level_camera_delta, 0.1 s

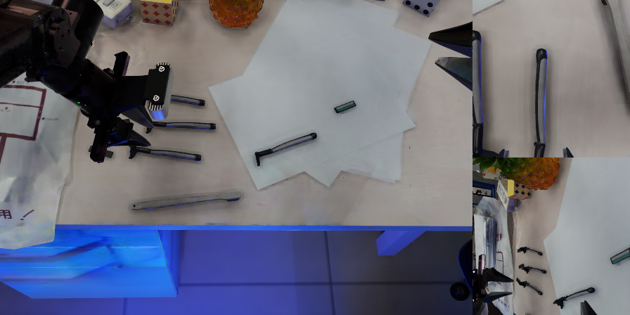R 300 504 416, -74 48 48, 53 85 -3, 52. L -104 634 354, 54 84 -6, -11 0 -99, 29. Camera 697, 4 89 44, 100 -5 0

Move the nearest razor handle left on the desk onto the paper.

R500500500500500500501 L518528497499500500501
